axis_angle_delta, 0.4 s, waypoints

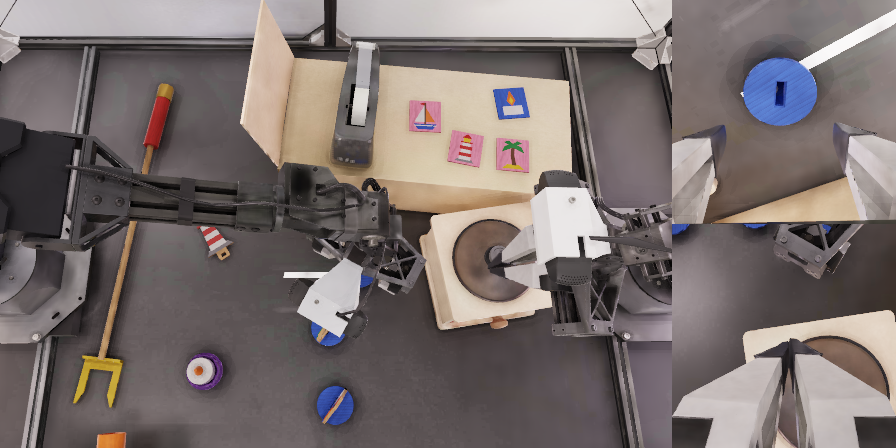R -39 -190 251, 0 57 -82, 100 1 1, 0. L 6 -41 80, 1 0 -100, 49 87 1, 59. Camera -161 4 795, 30 -1 -95, 0 -100 1

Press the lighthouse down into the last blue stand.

right rotation: -0.82 -0.43 0.38 0.1
left position: 0.2 0.2 -1.8; rotation: 0.84 0.48 -0.24 1.0; gripper: 6.0
